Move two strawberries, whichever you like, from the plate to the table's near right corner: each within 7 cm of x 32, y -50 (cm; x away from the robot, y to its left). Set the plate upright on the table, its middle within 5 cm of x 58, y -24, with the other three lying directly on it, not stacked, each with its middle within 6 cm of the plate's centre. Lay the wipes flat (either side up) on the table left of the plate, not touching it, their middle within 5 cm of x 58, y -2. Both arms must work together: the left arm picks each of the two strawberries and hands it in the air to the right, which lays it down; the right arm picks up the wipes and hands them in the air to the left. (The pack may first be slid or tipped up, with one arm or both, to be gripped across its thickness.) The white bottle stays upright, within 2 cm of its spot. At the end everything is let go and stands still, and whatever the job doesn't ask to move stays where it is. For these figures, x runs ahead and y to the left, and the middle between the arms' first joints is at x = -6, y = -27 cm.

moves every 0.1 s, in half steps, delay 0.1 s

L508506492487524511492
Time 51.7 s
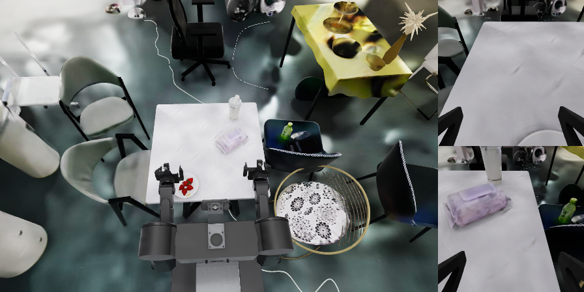C559 R552796405495536593600501505099e569807289 L436797399495538592600500505099e429806282

L519514485475548523492
L505508480474554533488
L511500487477556529493
L520498491477558527488
L512506493474554531492
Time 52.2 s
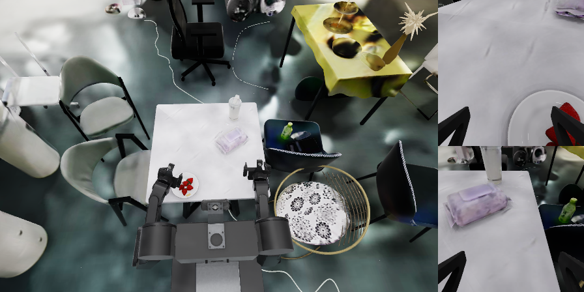C559 R552796405495536593600501505099e569807289 L442801393524559577591514461082e408798286

L510514491473554529487
L515514489473556527492
L510516491472554531488
L510516491473554529492
L512514491473554527488
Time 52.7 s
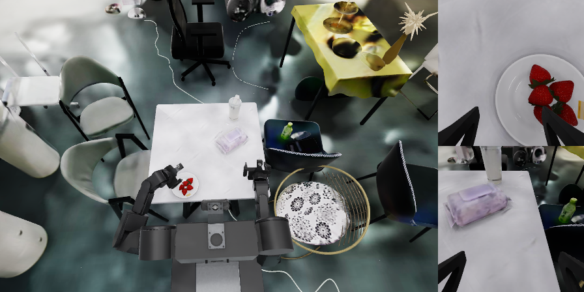C559 R552796405495536593600501505099e569807289 L448804388538582542554517418062e390784304

L506518490470554531492e465416606
L508518490470554531488e474408613
L500518490472554533492
L500514498483528519500
L498510506494506508500e501480526
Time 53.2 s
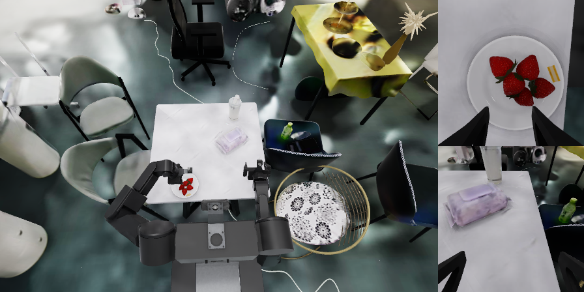C559 R552796405495536593600501505099e569807289 L451807383528596504506502400044e385767327

L502506500e498490508
hold
L496496508
L496496508
L496498506
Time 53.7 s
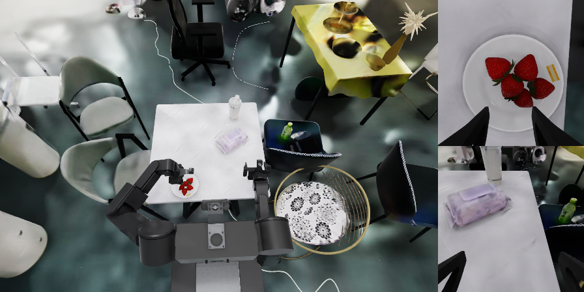C559 R552796405495536593600501505099e569807289 L452809383526597501504500400044e386766330

hold
hold
hold
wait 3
L512524497
L524550493
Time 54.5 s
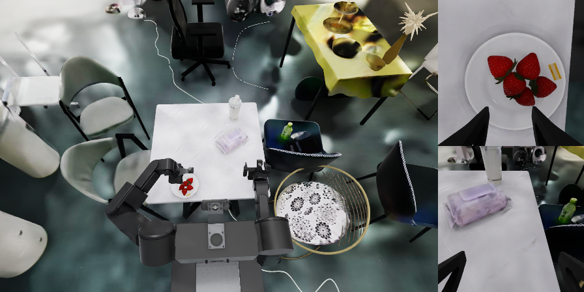C559 R552796405495536593600501505099e569807289 L451809384525597503504502400044e386765330

L529554487496500496500e510510504
L531552479492502494500e506500508
L511542485494502502500
L502526502
L506514502
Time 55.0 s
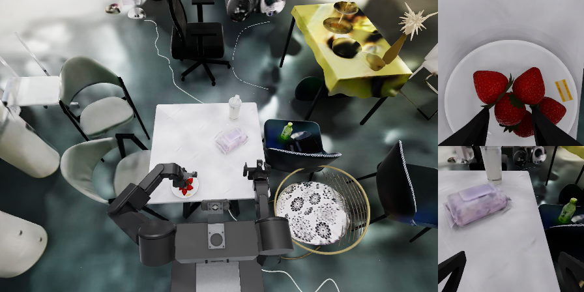C559 R552796405495536593600501505099e569807289 L455819383525597501504500400044e387767331

L508508496e500496504
L512504495500502498495e500496504
L506502496500504500495
L504496498500502500492
L504496498500500500492
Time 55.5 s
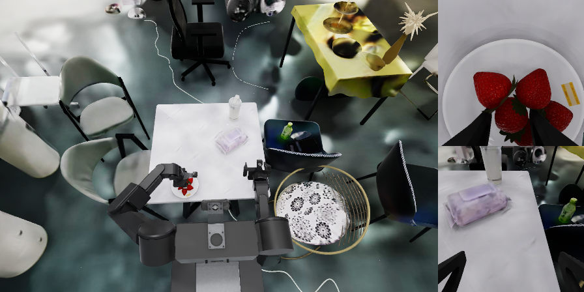C559 R552796405495536593600501505099e569807289 L455821383526597501505500400038e388766332

L506496498500500498492
L506498498500502498492
L504498498500502498492
L504498498500500500492
L502498500500500500493
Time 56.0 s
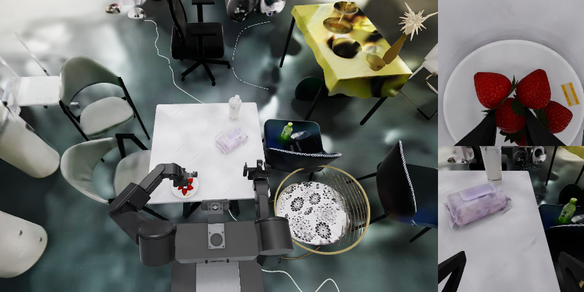C559 R552796405495536593600501505099e569807289 L455821383526597501505500400026e387766332

L504500500500500498495
L500500500500500500495
R480496499515478485500 L500466502500500496506
R462492500532458470500 L502430504500498490500
R464504494532452460495 L521418525509496476500
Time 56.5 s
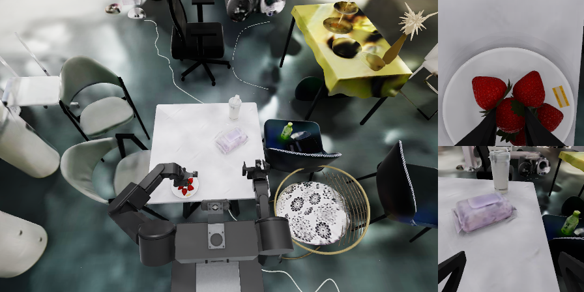C559 R549791406487525596599494515099e573806289 L457817382530595499505498400026e387766332

R464524490526452457495 L540426536510494464500e492478508
R458520492526450457492 L576448544509492448500e515512511
R462514496530452457492 L596458553509492438500
R462508500532452460492 L607470557505488434500
R462498508532452462492 L610484549501488434500
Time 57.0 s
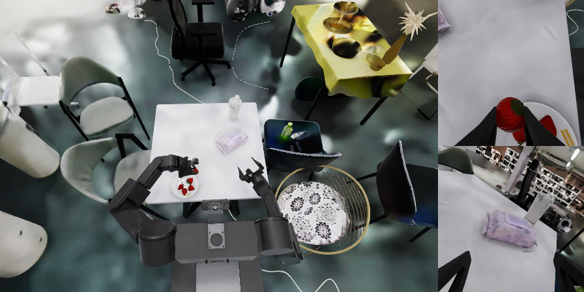C559 R537792403451507587574452546087e594797293 L474798393567574511510505401026e390766335

R464496508534452460492 L606490545499490432500
R464498506534452460492 L604486551499488432500
R462500506534452460492 L559502531496490462500
R462498506536452460492 L516518507492496490500
R464498506534452460492 L488520497
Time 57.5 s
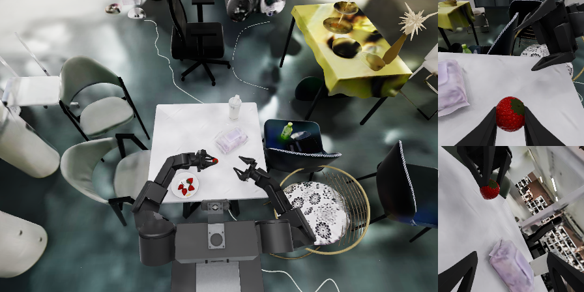C559 R525790402419505558529417548073e606786310 L498790404593533517517502402026e407780337

R464498506534452460492 L486520499
R464496508536452462492 L490516500
R464496508536452462492 L490516498
R466498508536452460492 L492514498
R468494508536454462493 L496512496
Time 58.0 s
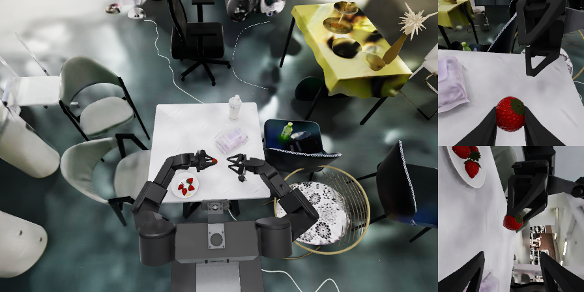C559 R513789401405523520481404519058e608775330 L497792404593533517518501402026e407780337

R483496511521476477500 L498506498
R496500510504494492500 L500502500
R502506504
R504508502
R504508502
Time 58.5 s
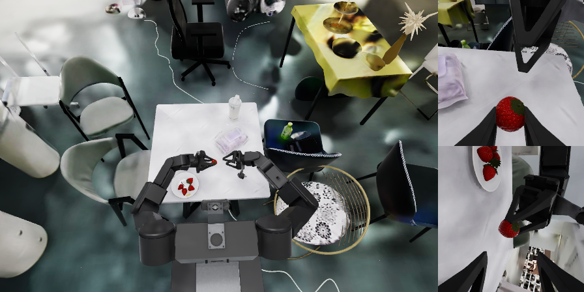C559 R510787402406534509466406502053e607769340 L496793404593534517518500402026e407780336

R502506502
R500504502
hold
hold
hold
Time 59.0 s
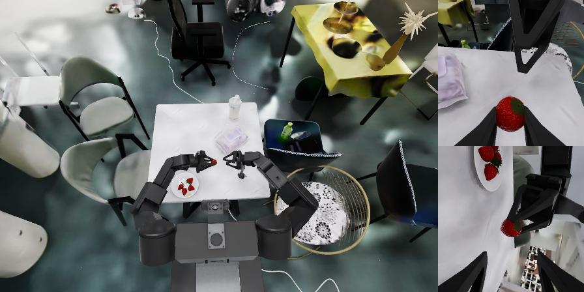C559 R510788402407534509466406502053e606769341 L496793404593534517518500402026e407780336

hold
R468512500
R436524503
R420522502
R428512500
R453506510
R463504512
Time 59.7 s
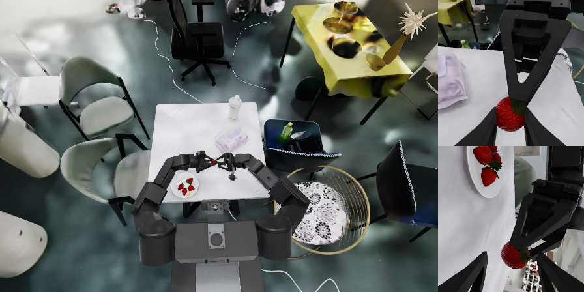C559 R498794402406534508466406504053e599773344 L496793404593534517518500402026e407780336

R476500509
R486494505
R496492506504500500495
R496490506504500500495
R496490506502500500492
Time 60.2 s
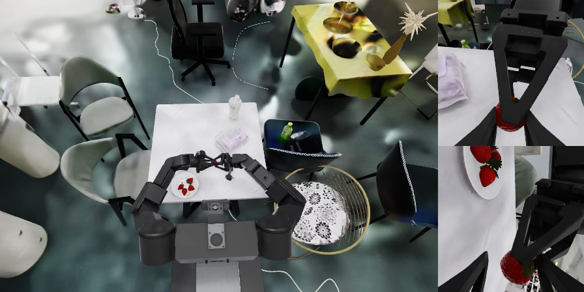C559 R494795403407535508466406504050e596774346 L496793404593534517518500402026e407780336

R496490506502500500492
R494492504502500502492
R496496502502500502492
R498498502500500500492
R500500502500502500492
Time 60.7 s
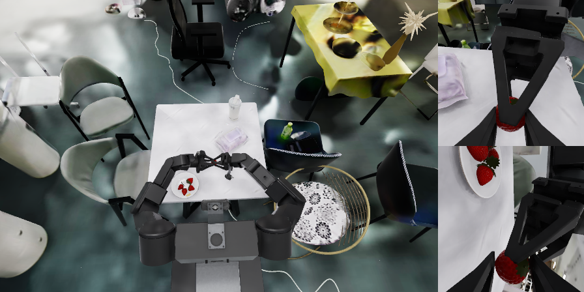C559 R494794403406534508466406503035e596774346 L496793404593534517518500402026e407780336

R500498500500500500492
R500498500500500500492
R500498500500500500492
R500498500500500500492
R500500498500500500495
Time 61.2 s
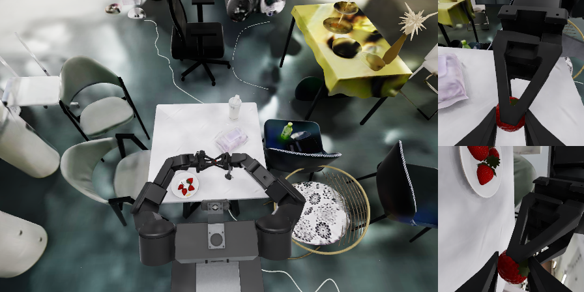C559 R494794403407534509466406503028e596774346 L496793404593534518519500402026e407780336

R500500498500500500495
R500498500500500500506 L498498500500500500518
L498498500500500500518
R540494494498502494500 L472490493500498502512
R581490490496504490500 L447484487498496504500
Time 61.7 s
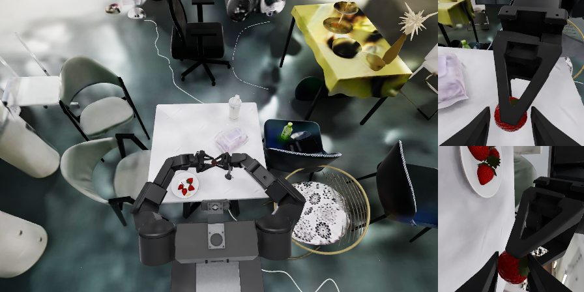C559 R494795403407535509465406504028e597773346 L496793403593534517518500402042e406780335

R625510482491512470500 L433498481491484520500
R643536483484522449500 L437512477482472531500
R636538471483520445500 L458512458480474531500
R624532468483516447500 L464512454480474533500
R626536468481516445500 L464510458480474533500
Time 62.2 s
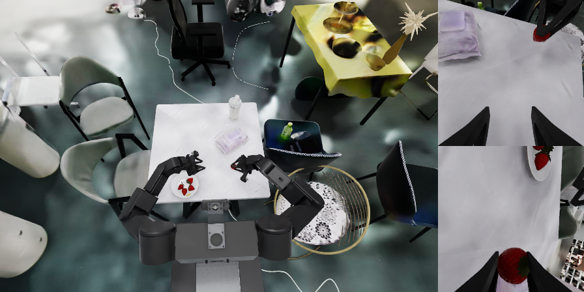C559 R524802400428568515436427524028e612762340 L480797400577557529541491409043e396778327

R632540472481518443500 L464510458480474533500
R623540476485518447500 L464514458480474533500
R611542477486516453500 L464516458480474535500
R577544482490510467500 L464516460478472535500
R553544491493506478500 L466516462478472533500
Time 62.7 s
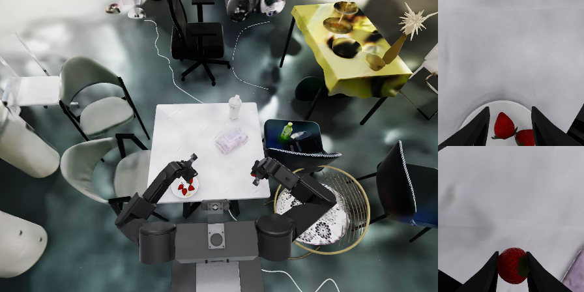C559 R553814393466594510418465545028e619751340 L468803392543585531569492428043e393779323

R530546497497506488500 L468518462478472533500e491478522
R516548501498504494500 L468520462476472533500e482454541
R506534496 L479502481489490523500
R503526488 L489480511506500508500
R503520486494500500526 L502486508
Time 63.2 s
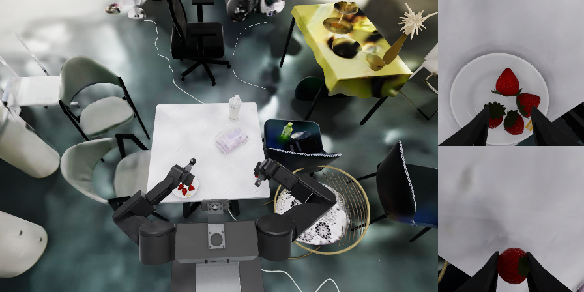C559 R558819395474596511417471547028e619751340 L460809384515597520584499445043e391774327

R503516486494500500526 L500488506
R513474487496500500517 L502488506e485468521
R521432489 L500490506e481458527
R516434497 L494488506
R513454513508500500500 L498494504
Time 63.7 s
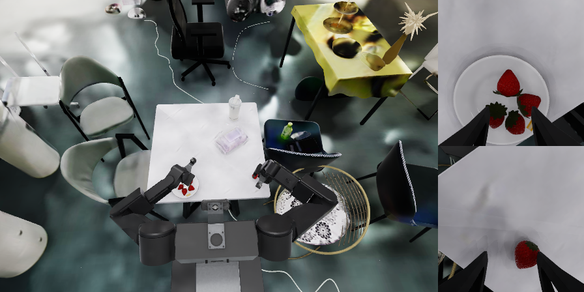C559 R560817391474596506416475548053e620750340 L460807385514597522583500445043e389770329

R500480506 L504500498
R498484502
R498484502
R498484502
R502488504
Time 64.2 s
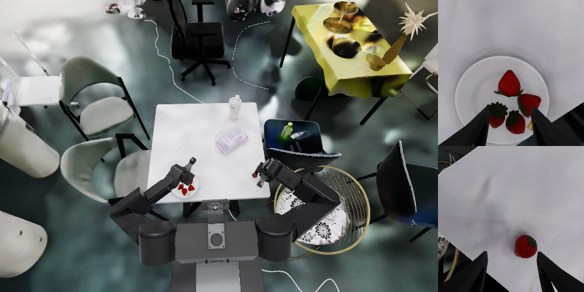C559 R560815391474596507416474548053e621748339 L460807385514597522583500445043e389770330

R504490504 L498498502
R504492504
R502494502
hold
hold
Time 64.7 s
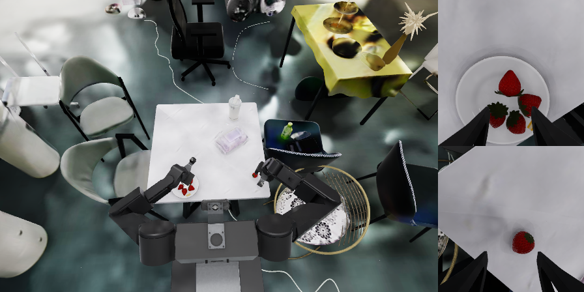C559 R560813392474596508416473548053e622747339 L460807385514597522583500445043e389769330

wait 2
L504530508500494500500
L507562514500488500500
L506572510496490502500e515510511
L512570495492496500500e513504513
L504554496494500504500
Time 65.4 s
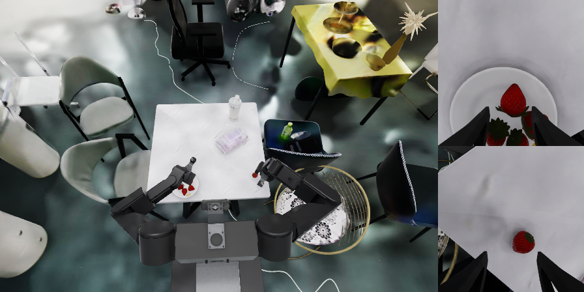C559 R560813392474596508416473548053e622747339 L461815387514596524586500449043e390770331

L501534514
L501522512
L508512502e506498510
L506506500498502500495e504496508
L502502502500502500495
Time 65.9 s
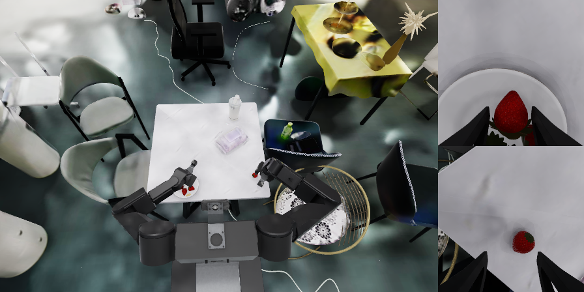C559 R560813392474596508416473548053e622747339 L461821388513596523586500450042e391770332

L502504504500498500492
L500504502500498500492
L500504502500500500492
L500502500498500500492
L500502498498500500492
